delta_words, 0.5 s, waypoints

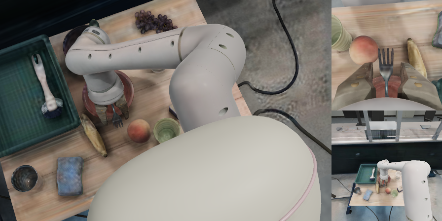R -149 1181 340, 13 91 -40, -95 0 -31, 49. Camera 1277, 0 96 29, 100 0 0

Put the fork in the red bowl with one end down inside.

R up 18 away 2 tipaway 1 open 1
